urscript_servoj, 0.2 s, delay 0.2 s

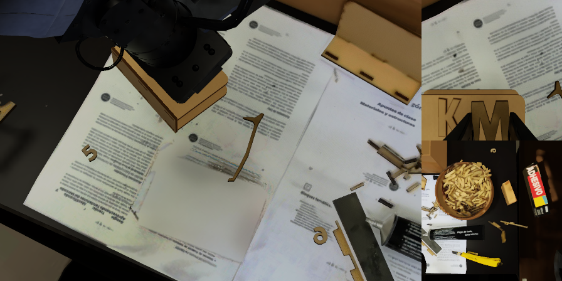R joints -12 77 98 -85 -7 -12, 273 -315 300, 45 2 -89, 3 -100 -1, 98. L joints -31 98 61 -33 -2 -6, 320 89 51, 31 -15 -94, -41 -91 1, 29. Camera -24 -92 809, 34 16 -93, 42 -91 -1
servoj([-0.2131, 1.3506, 1.7121, -1.4804, -0.1163, -0.2117]) # right
rq_move(0) # right
servoj([-0.5451, 1.7024, 1.0561, -0.5721, -0.0358, -0.1117]) # left
rq_move(179) # left

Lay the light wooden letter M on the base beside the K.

servoj([-0.5467, 1.7125, 1.0462, -0.5705, -0.0371, -0.1036]) # left
rq_move(195) # left
